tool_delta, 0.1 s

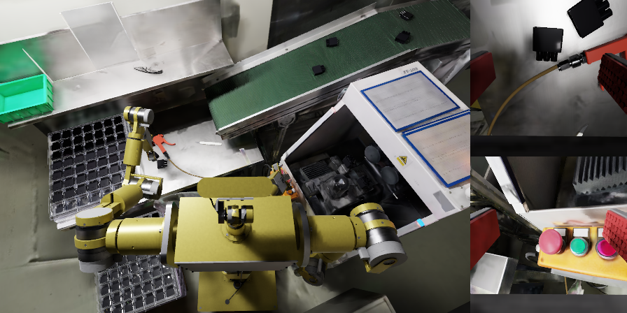R 253 1207 549, 41 63 65, 50 44 -75, 82. L -441 1191 659, 1 100 1, -24 -1 97, 82. Camera 1341, -1 88 47, 100 1 0

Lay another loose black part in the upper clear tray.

R500500500500500500501 L499502509500500500501
